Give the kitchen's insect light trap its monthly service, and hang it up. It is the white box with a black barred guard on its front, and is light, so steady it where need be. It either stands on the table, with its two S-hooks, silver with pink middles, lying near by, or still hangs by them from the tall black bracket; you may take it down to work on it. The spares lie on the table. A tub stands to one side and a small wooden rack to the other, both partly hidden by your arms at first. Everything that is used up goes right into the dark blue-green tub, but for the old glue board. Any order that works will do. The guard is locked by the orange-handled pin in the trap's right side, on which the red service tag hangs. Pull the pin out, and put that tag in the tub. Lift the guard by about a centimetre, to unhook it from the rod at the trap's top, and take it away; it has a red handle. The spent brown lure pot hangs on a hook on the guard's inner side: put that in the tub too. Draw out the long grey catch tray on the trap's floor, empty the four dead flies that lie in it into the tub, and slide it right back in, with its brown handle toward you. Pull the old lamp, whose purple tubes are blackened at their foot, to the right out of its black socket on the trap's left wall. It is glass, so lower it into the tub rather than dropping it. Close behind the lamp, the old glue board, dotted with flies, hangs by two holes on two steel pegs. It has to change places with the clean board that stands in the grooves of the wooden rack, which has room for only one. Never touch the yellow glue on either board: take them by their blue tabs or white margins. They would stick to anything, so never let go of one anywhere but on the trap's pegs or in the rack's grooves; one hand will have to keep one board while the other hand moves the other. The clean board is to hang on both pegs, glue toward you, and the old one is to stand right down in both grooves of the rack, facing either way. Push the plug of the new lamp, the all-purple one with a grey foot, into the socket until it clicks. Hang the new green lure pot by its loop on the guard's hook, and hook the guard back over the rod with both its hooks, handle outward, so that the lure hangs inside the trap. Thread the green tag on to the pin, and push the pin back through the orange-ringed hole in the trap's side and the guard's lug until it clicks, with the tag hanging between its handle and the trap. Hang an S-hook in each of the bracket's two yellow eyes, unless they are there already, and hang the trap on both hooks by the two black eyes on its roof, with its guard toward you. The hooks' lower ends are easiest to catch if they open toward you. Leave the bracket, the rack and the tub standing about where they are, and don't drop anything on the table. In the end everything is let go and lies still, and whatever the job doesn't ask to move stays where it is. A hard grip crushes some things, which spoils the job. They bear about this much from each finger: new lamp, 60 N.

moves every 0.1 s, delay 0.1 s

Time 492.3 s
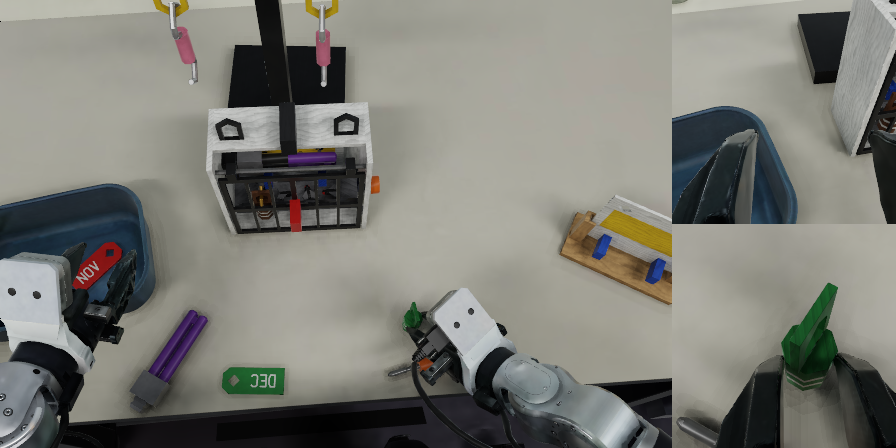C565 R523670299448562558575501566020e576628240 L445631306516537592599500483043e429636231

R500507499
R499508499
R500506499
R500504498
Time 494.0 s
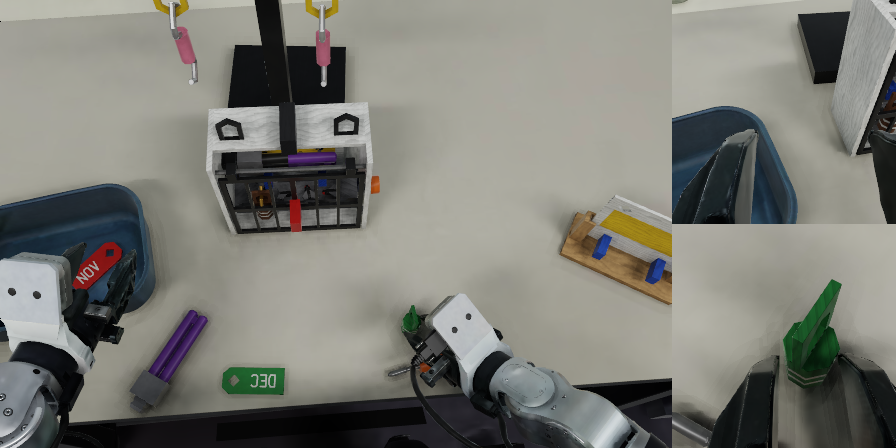C565 R523674298447562558575501567030e575630240 L445631306516537592599500483043e429636231

R500498502
R500498502
R500498502
R500499502
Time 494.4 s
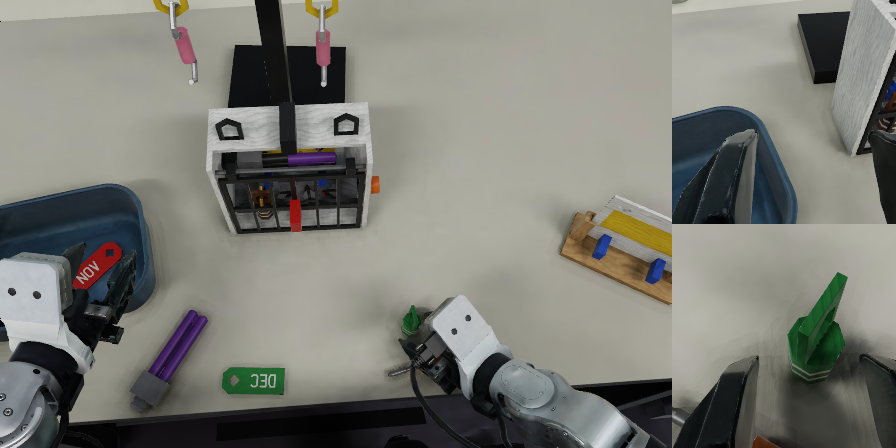C565 R522674298447562558575501567040e576629239 L445631306516537592599500483043e429636231

R511485489502500500500
R522472477503500499500
R513466484511497498500
R497467501520495499500
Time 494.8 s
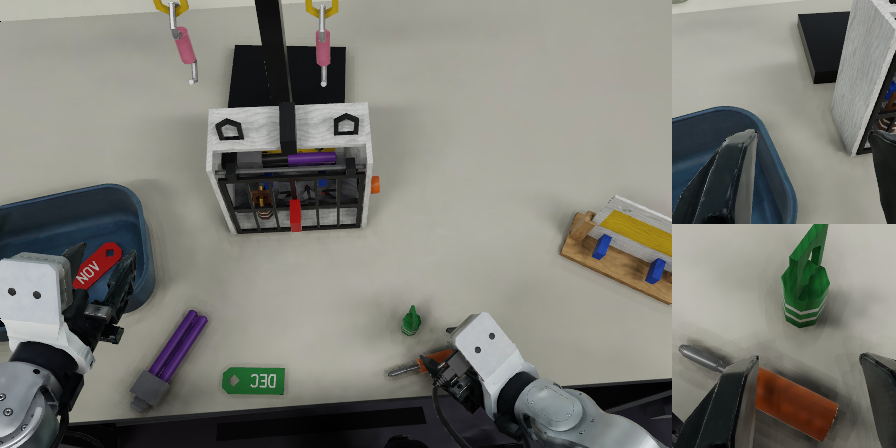C565 R528670292449564558575499566040e578623234 L445631306516537592599500483043e429636231

R491474509524494497500
R492480507523494494500
R488482507522494494500
R487485506521494494500
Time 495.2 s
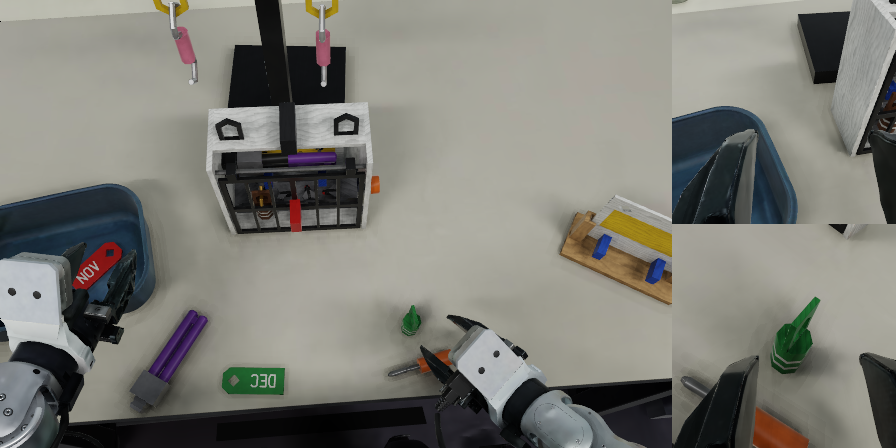C565 R526661294447549569570479569040e579620231 L445631306516537592599500483043e429636231

R484486507521494494500
R482487508521494493500
R478490510520495492500
R476493511519495491500
